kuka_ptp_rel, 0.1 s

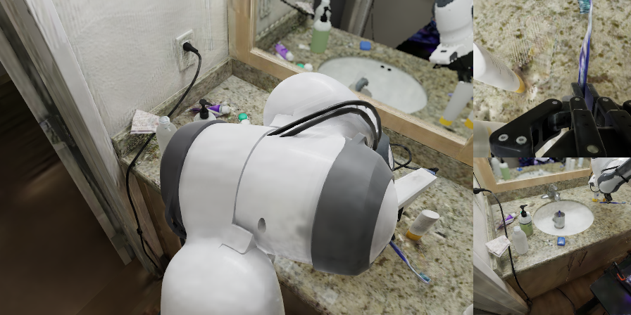R joints 38 23 -40 -124 -23 130 -46, 519 -116 59, -16 -52 -84, -88 46 -12, 11. Camera 3 -1 813, 55 33 -76, 51 -86 -1

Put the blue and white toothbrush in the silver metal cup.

GRIP(0.0)
